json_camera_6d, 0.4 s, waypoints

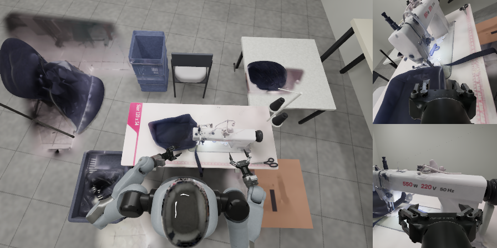R 344 185 1187, -22 -78 58, 97 -22 7, 102. L -43 190 1266, 71 -22 67, 16 98 15, 49. Camera 1337, 2 -35 -94
{"right": {"position": [0.344, 0.185, 1.187], "rotation": [-0.068, -0.580, -0.812, 0.973, -0.219, 0.074], "gripper": 0.102}, "left": {"position": [-0.043, 0.190, 1.266], "rotation": [0.692, 0.001, -0.722, 0.156, 0.976, 0.151], "gripper": 0.049}}

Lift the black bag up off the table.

{"right": {"position": [0.344, 0.185, 1.187], "rotation": [-0.068, -0.580, -0.812, 0.973, -0.219, 0.074], "gripper": 0.102}, "left": {"position": [-0.013, 0.193, 1.320], "rotation": [0.692, 0.026, -0.721, 0.127, 0.979, 0.157], "gripper": 0.048}}
